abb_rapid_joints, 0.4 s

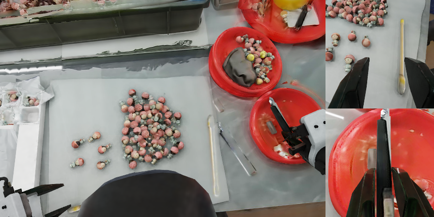R joints 38 -64 -27 -20 58 25 21, 185 -316 45, 65 15 -75, 21 -98 -2, 17. L joints 37 73 14 -3 -48 -30 -72, 129 201 73, 22 -87 -43, -97 -24 1, 40. Camera 98 -4 675, 29 -5 -95, -17 -99 0
T_ROB_R: MoveAbsJ [38.0,-63.5,-27.0,-20.4,57.6,25.2,21.5], vmax, fine, tool0;
T_ROB_R: g_MoveTo 17.3;
T_ROB_L: MoveAbsJ [37.1,72.9,14.1,-3.0,-48.2,-30.4,-71.6], vmax, fine, tool0;
T_ROB_L: g_MoveTo 39.6;

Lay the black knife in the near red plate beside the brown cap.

T_ROB_R: MoveAbsJ [37.2,-63.8,-26.7,-17.6,56.1,23.5,23.3], vmax, fine, tool0;
T_ROB_R: g_MoveTo 0.0;
T_ROB_L: g_MoveTo 40.3;
